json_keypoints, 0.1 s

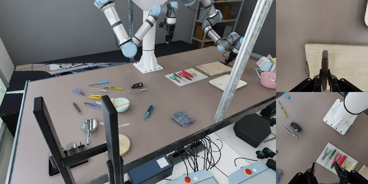R 332 6 360, 0 0 -100, -58 82 0, 62. L 445 752 67, -33 3 -94, -5 -100 -1, 19. Camera 1445 -870 789, -74 38 -56, 45 89 0
{"right": {"points": [332.0, 5.7, 480.2, 355.7, -27.6, 360.2, 308.4, 39.5, 360.3]}, "left": {"points": [484.9, 748.8, 180.6, 444.3, 732.9, 67.1, 446.3, 772.0, 67.6]}}

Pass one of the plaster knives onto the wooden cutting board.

{"right": {"points": [332.1, 5.9, 480.3, 355.6, -27.3, 360.2, 308.6, 39.4, 360.3]}, "left": {"points": [462.1, 789.7, 175.0, 420.5, 782.9, 62.2, 422.1, 802.8, 62.2]}}
